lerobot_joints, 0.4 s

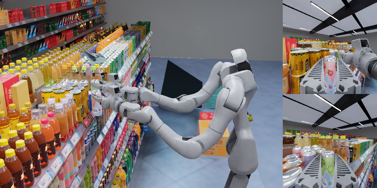R joints -33 17 -17 -75 -2 -26 -57, 681 -188 134, 83 -55 -2, -55 -83 0, 53. L joints 48 11 4 -109 -16 39 -31, 600 26 139, 76 -65 0, -65 -76 0, 53. Base. Camera 55 1575 733, 17 -92 -34, -98 -18 0
{"right_j1.pos": -33.1, "right_j2.pos": 16.9, "right_j3.pos": -17.4, "right_j4.pos": -75.4, "right_j5.pos": -1.9, "right_j6.pos": -25.9, "right_j7.pos": -56.7, "right_grip.pos": 44, "left_j1.pos": 47.9, "left_j2.pos": 11.4, "left_j3.pos": 3.9, "left_j4.pos": -108.7, "left_j5.pos": -15.7, "left_j6.pos": 39.4, "left_j7.pos": -31.0, "left_grip.pos": 44, "forward.pos": 0.0, "left.pos": 0.0, "turn_left.pos": 0.0}

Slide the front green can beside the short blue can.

{"right_j1.pos": -37.1, "right_j2.pos": 16.9, "right_j3.pos": -19.0, "right_j4.pos": -82.6, "right_j5.pos": -2.8, "right_j6.pos": -29.4, "right_j7.pos": -57.1, "right_grip.pos": 38, "left_j1.pos": 47.9, "left_j2.pos": 11.4, "left_j3.pos": 3.9, "left_j4.pos": -108.7, "left_j5.pos": -15.7, "left_j6.pos": 39.4, "left_j7.pos": -31.0, "left_grip.pos": 38, "forward.pos": 0.0, "left.pos": -0.1, "turn_left.pos": 0.0}
